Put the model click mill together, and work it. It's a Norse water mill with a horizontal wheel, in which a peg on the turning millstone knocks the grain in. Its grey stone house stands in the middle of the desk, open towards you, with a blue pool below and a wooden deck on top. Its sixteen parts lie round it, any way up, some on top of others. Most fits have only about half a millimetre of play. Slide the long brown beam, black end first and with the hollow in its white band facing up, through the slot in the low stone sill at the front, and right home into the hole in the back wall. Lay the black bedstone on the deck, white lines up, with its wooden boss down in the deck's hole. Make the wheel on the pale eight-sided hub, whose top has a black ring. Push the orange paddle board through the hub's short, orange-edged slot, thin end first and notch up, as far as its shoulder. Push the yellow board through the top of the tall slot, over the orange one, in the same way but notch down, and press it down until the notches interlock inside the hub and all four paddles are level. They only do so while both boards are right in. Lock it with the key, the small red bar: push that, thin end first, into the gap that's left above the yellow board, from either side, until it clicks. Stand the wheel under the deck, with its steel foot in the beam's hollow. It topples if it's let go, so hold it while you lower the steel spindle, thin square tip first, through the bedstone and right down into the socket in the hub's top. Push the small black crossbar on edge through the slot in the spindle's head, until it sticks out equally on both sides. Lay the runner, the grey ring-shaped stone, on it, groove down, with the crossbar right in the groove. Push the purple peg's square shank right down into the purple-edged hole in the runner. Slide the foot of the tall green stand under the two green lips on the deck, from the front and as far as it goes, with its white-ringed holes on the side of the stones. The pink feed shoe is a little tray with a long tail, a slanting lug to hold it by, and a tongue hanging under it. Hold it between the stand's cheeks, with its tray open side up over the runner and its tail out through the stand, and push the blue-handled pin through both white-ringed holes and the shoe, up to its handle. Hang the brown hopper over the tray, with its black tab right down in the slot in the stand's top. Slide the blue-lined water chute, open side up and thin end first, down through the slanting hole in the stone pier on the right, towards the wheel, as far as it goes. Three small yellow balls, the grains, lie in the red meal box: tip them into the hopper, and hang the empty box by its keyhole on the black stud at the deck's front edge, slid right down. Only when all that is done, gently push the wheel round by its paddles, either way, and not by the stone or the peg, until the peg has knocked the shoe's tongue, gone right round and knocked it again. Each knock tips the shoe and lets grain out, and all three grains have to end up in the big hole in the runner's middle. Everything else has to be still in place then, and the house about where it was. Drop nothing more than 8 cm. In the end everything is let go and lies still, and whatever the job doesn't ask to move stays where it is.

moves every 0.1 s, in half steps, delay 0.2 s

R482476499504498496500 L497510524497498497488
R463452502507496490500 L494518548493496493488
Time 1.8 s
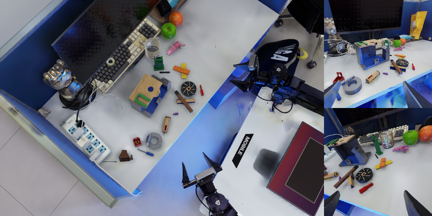C574 R573801377405520523529530591088 L526787281457503590590502543088

R454422506514496494500 L490512559494494495493
R466438507514498499500 L488494540500494500500
R468446506513498495500 L488486540503494500483
R462442503512496489500 L490498553496494496483
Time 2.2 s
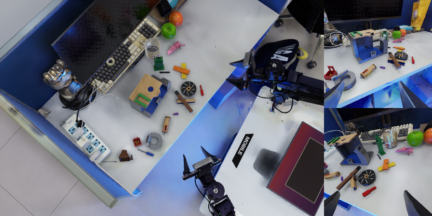C574 R567794377406527520528526592088 L526794289457513589590502543077

R456430504515494487500 L490506561493492493491
R470456503511496488500 L489498542498492496500
R470458503511496488500 L489500542497494494481
R465448503512496484500 L490510553491494492481
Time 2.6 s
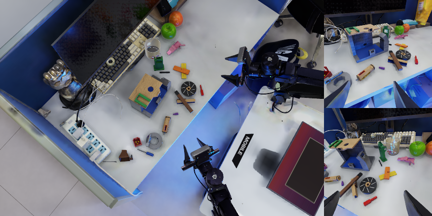C574 R560784377407532519526518595088 L525797299455521587589502546060

R458434502513494485500 L493516561488494489489
R473458503511496488500 L493508540493494493500
R473460503509496490500 L493512540491494492495
R466448502509496487500 L493520550485492489495
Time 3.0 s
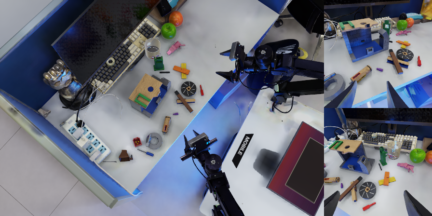C574 R552774377410540518524510597088 L524799309453529584587501549041

R458434502511496488500 L493524558482492487500
R475458501508498491500 L495518538487494491500
R493486502504500496500 L493522540487494491500
R501496501 L493526556484494488500
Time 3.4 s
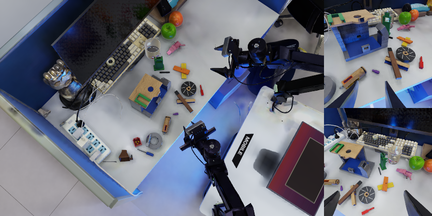C574 R545765378413546518522504598088 L523802318453539579586500551037

R501492501 L493526561482494487500
R500490500 L493526558480492487500
R500490500 L492530560480492487500
R499490501 L493530556481492488500
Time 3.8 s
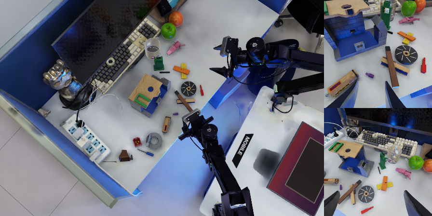C574 R545765378414548518522503598088 L522807330453550573584499554037

R500494503 L493530556481492488500
L491528557483492490500
L494526551484494491500
L496518529490496493500
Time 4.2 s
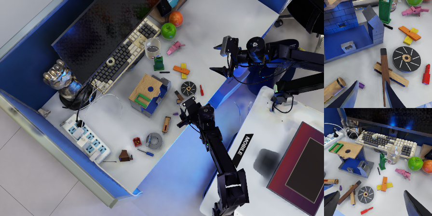C574 R545764378414547518522502598088 L520812342455562564582500558037

L494516522493496496500
L491514524496496496500
L491514524496498496500
L491510519
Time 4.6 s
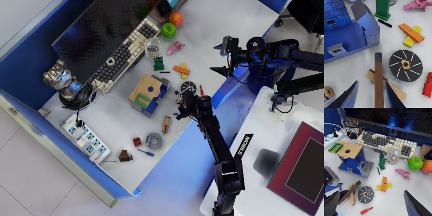C574 R545764378414547518522502598088 L519816350456567559580500559037

L494506516497498497500
L494506513
L495504512497498497500
L496506510
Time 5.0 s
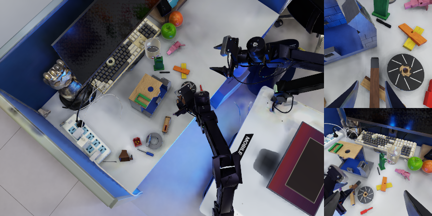C574 R545764378414547518522502598088 L518818354457569558580500560037

L496504510
L496504507499498499500
L496500504
hold
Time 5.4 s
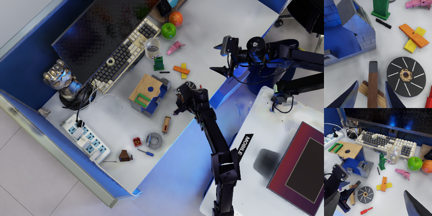C574 R545764378414547519522502598088 L517820356457570557580500560037

hold
hold
hold
L492510509497500503500
L487522518
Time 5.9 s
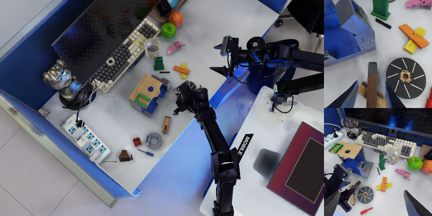C574 R545764378414547519522502598088 L517820356457570556579500561037

L488522513497502503500
L486514512
L488508516
L491508516
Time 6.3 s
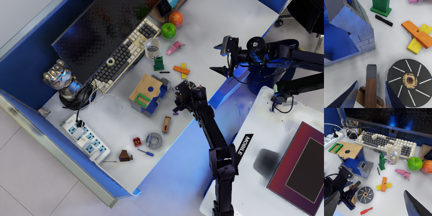C574 R545764378414547519522502598088 L516824358456571555579502561037

L494508513
L495504512
L496504510
L493506510
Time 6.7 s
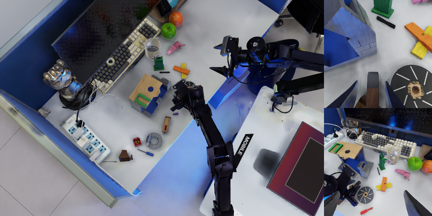C574 R545764378414547519522502598088 L514826360456571555579502561037

L494506513
L496502510
L499498504
L500496503501502501470
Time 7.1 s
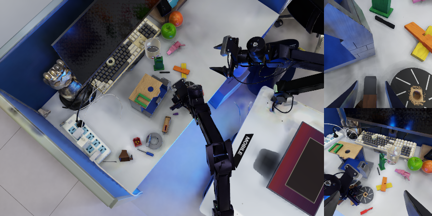C574 R545764378414547519522502598088 L513828362456571555580502561037

L500496503501502501470
L500496503501502501483
L500496503501502501491
L499498501501500501491
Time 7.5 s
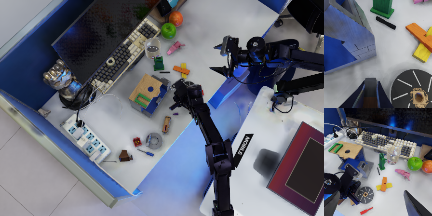C574 R545764378414547519522502598088 L512828362456571555580502561016

L500498500500500500491
hold
hold
hold
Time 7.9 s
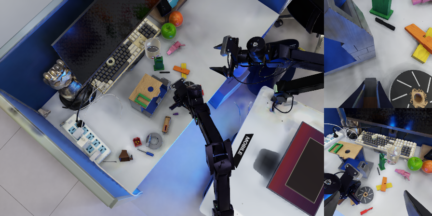C574 R545764378414547519522502598088 L512828362456571556580502560016

hold
R495510482486502506490 L499480499
R491520462471506511490 L499460499
R489526458461508513485 L494444495508496491490
R491522465457510515489 L490442491516492479490
R490518469458512516485 L489454488521490471490
R490516467458510516489 L488464486523488469490
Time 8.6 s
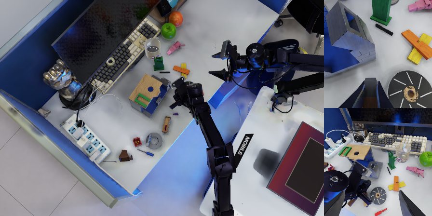C574 R543767371411544513523520595072 L512821362458571557579498561016

R490516469457510515485 L492470488522490466490
R492516474457512515489 L494466492525490466490
R492514474458512516485 L495464493527490468490
R493514475458512516489 L494464495527490468490
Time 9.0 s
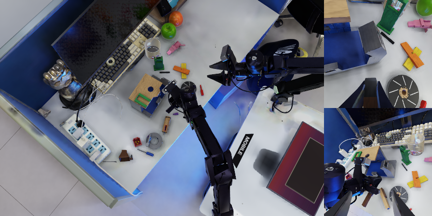C574 R542771365408538507525546585052 L509814359467570563572475565016

R493512475457510518486 L494466495527490468490
R493512475457510518491 L494466495528490466490
R492512476455510516495 L493466493527490465490
R492512476457512515500 L491464495525490466490
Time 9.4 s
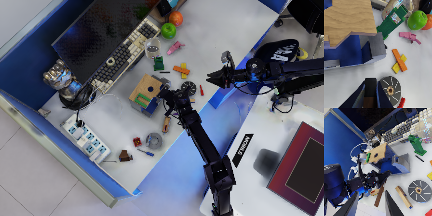C574 R540774359405529504524569569034 L508808357476566571559452564016

R492514476457512515500 L491464492527490468490
R493514478457512515500 L492464490527490468490
R492512479458510516500 L491460492527490468490
R492512479458510516500 L491458492527490468490
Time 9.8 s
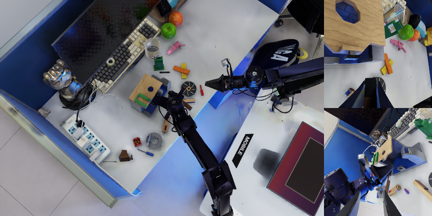C574 R539776354402521502520586547031 L505803354483559579542432560016

R493512478457510518500 L490454491528490466490
R495512479457512518500 L487450488528490466490
R495512479458512516500 L493464493519496479490
R495510479458512516500 L500480500510500492490
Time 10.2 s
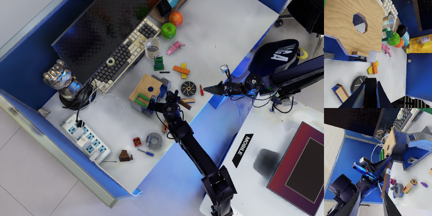C574 R537779349401512503513597522031 L503796352487549586521416551016

R495512476455510516500 L506494503
R495514476455510516500 L506494503
R495514476457510518500 L504492501
R493512475457510518500 L503492503
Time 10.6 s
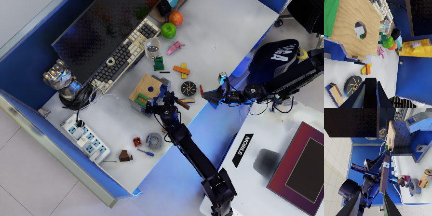C574 R536782343400504507504600496031 L501794351488546588515413547016

R493512475458510516500 L503496503
R495512476462510515500
R496508483471508511500
R494508489479506508500
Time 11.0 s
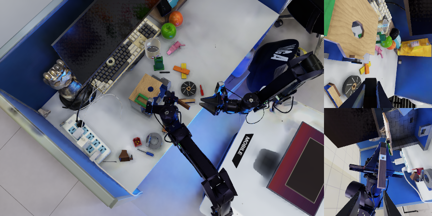C574 R534785338401497512493595471031 L501793351489544589515412546016

R491508492485504505500
R492510490489502503500
R492510490490502502500
R494510492490502502500
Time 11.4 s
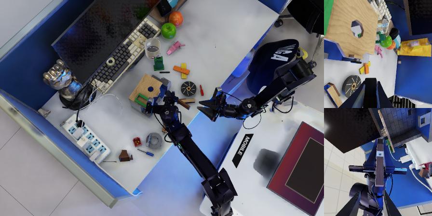C574 R532786335402493516487590459031 L502793351489544589515412546016

R494512492490504502500
R495510490493502502500
R498508496
R501506501
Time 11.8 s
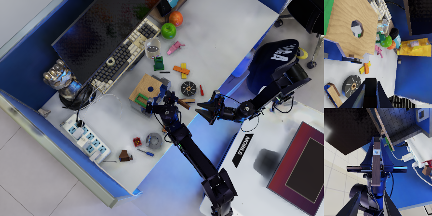C574 R530787333402492518484587454031 L502793351489544589515412546016

R501506501
R501508501
R501508501
R501506501
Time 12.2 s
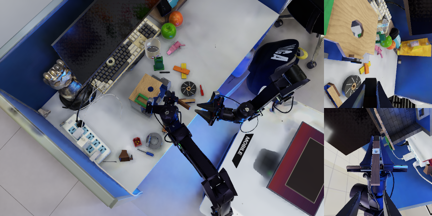C574 R530787332402491518484587453031 L502793351489544589515412546016

R501504501
hold
hold
hold
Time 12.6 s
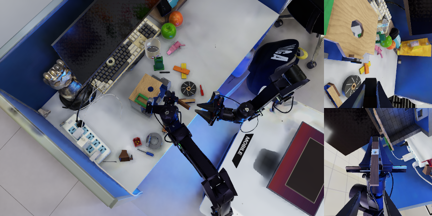C574 R530788333402492518484587453031 L502793351489544589515412546016

R483500501
R469500504500502497500
R470500503
R476500500
R476500500
R479500500
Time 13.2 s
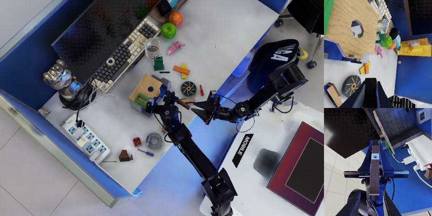C574 R526788334402493521484587453031 L502793351489544589515412546016

R483500498
R489498498
R486498498
R484498499
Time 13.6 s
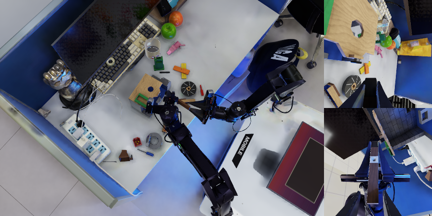C574 R522788335402493521484587453031 L502793351489544589515412546016

R484498499
R491498498
R496498496
R498498496500498500475
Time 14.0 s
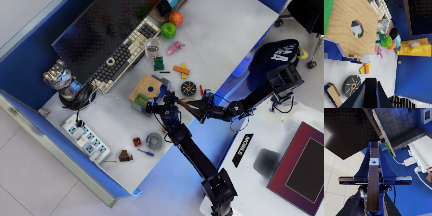C574 R520788335402493521484587453031 L502793351489544589515412546016

R498498496501498501475
R498498496501498501488
R498496496501498501491
R498496496500498500492
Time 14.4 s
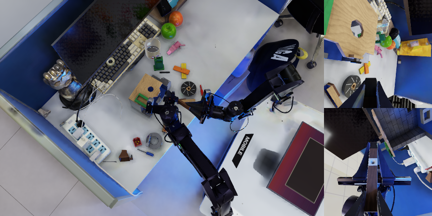C574 R520788335402494520485587454015 L502793351489544589515412545016

R498498496500498500491
R498498496
hold
hold
